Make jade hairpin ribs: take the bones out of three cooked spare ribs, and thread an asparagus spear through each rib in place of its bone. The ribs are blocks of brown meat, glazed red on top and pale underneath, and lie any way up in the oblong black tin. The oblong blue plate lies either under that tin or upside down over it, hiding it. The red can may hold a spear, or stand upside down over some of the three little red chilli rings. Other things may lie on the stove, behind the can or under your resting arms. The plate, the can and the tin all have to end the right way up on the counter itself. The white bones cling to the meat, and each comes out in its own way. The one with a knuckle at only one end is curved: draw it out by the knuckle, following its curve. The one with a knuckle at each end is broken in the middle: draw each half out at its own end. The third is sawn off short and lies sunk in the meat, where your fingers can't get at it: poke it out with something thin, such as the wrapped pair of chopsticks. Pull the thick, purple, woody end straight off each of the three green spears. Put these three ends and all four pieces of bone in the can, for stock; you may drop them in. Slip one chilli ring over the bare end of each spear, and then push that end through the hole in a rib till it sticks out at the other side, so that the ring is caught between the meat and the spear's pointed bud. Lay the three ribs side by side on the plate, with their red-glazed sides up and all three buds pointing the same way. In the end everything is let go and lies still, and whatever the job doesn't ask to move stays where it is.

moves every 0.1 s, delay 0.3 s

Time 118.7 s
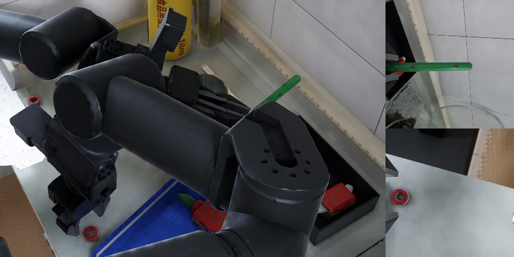C549 R454697371488599512569500573042e514616320 L517666396593533487492484402017e385645433

R502518503
R500527501
R496532501
R496524500
R496513498
R498505500500499501460
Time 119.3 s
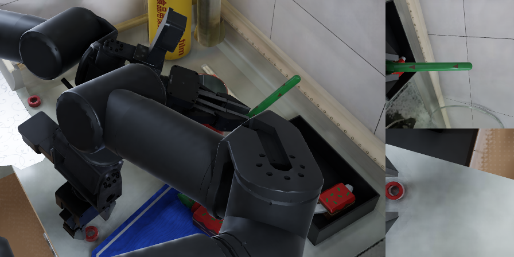C549 R456705373488598513569499573042e513619320 L517666396593533487492484402017e385645433

R498502499500499501460
R499501499499500500470
R499501499499500500477
R500500500500500500477
R500500500500500500477
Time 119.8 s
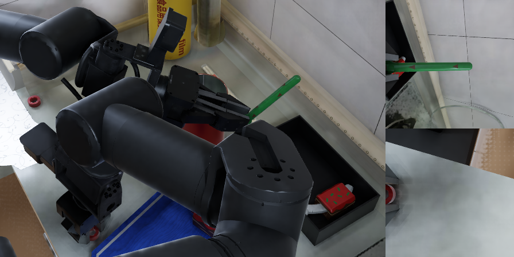C549 R454710373487598512568500573024e512621320 L517666396593533487492484402017e385645433

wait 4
R500494500 L496501500501502498490
R500487500 L492502501501505496490
R513473502500502504490 L482507502503512493490
R526463502499505507490 L475511503504517490490
R543457505499508510490 L469516506504518490490
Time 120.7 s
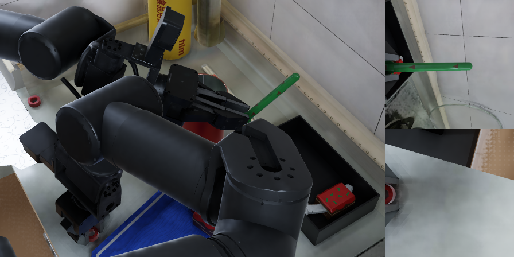C549 R454709372487599511568501573024e513620319 L516665396594530485489485402017e383644434

R547456505498509513490 L467516505504518489490
R554457506498510512490 L466517505507510489490
R553457505498510512490 L466520505509503490490
R553457505498510512490 L465521498509494491490
R553457505498510513490 L466522496510485492490
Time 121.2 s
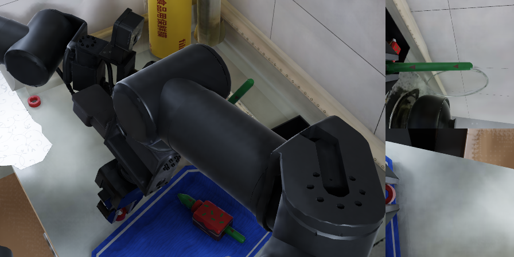C549 R467692371472596509573515567024e522609308 L505667398590513459460495409017e374639435

R553457505498510513490e506486476 L473523480506482497490
R554458504498510512490e504489482 L482523470502481502490e483516477
R547462504498509512490 L492521457497480507490e488527468
R544465505498509511490 L498520452494479510490
R522485504499506506490 L501515452494482508490
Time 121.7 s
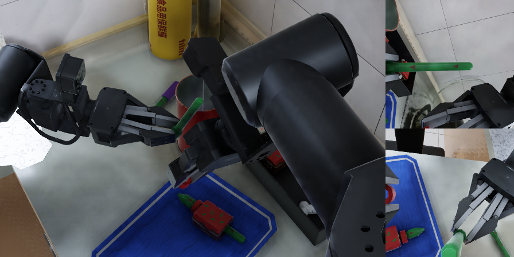C549 R495668372449585511576539552024e528596292 L489677397598505480480518404017e363640429

R502504504 L502514457494483507490
R493507502 L502511470496488505490
R496503501 L501505478497494503490
L500503491499497502490
L500501495
